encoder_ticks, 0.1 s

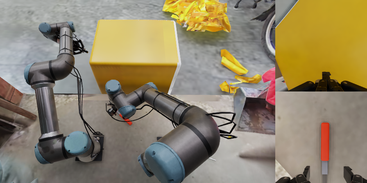R joints 124 -94 133 -129 -90 -13, 233 67 266, -1 0 -100, -74 68 0, 69. L joints 104 -20 26 -36 -143 -172, 698 338 303, -32 -90 -30, 74 -44 52, 1. Camera -159 -43 1261, 47 -1 -88, 0 -100 1
3453,977,3567,582,1024,1895,69,3226,1820,2349,1635,423,94,1

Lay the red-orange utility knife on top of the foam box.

3446,959,3613,552,1024,1888,70,3226,1820,2349,1635,423,94,0
